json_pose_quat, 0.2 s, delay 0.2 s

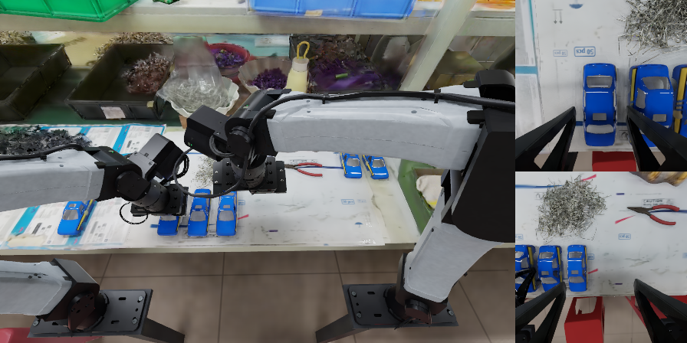R 219 -4 123, 35 -1 -94, 1 -100 1, 96. L 221 195 37, 34 0 -94, 0 -100 -1, 69. Camera -92 -7 552, 63 -3 -77, -2 -100 2
{"right": {"position": [0.219, -0.004, 0.123], "rotation": [0.005, 0.984, 0.008, 0.180], "gripper": 0.096}, "left": {"position": [0.221, 0.195, 0.037], "rotation": [0.003, -0.985, 0.001, -0.175], "gripper": 0.069}}

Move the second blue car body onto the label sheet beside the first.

{"left": {"position": [0.220, 0.196, 0.022], "rotation": [0.002, -0.985, 0.001, -0.172], "gripper": 0.070}}
